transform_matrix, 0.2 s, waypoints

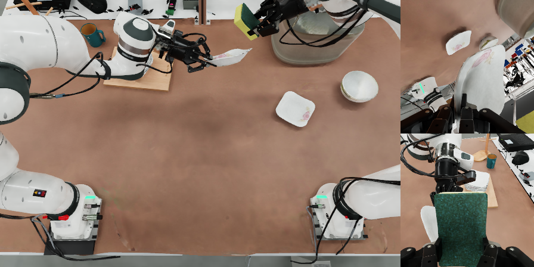R 515 -154 432, 12 70 -70, 99 -16 1, 54. L 465 -35 305, -17 -91 -38, 74 -37 56, 10. Camera -92 7 1032, 36 1 -93, 0 -100 -1
right matrix: 0.109 0.987 0.122 0.515 0.691 -0.163 0.704 -0.154 0.714 0.008 -0.700 0.432; gripper: 0.054
left matrix: 0.649 0.742 -0.168 0.465 0.191 -0.374 -0.908 -0.035 -0.736 0.557 -0.385 0.305; gripper: 0.010

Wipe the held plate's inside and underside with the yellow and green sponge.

right matrix: 0.115 0.987 0.111 0.454 0.706 -0.160 0.690 -0.143 0.699 0.000 -0.715 0.417; gripper: 0.013
left matrix: 0.144 0.972 -0.188 0.467 0.206 -0.215 -0.955 -0.033 -0.968 0.099 -0.231 0.293; gripper: 0.000
